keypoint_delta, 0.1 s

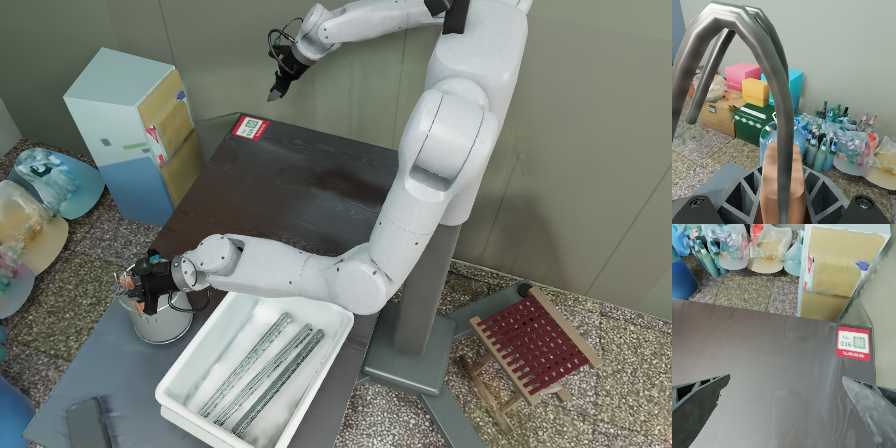R -172 969 1208, -57 81 10, 19 1 98, 82. L -460 1001 589, -94 33 -10, -13 -8 99, 14. Camera 1327, 0 79 61, 100 0 0

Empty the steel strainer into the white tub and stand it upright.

R500500500 L499495502500497488496496517
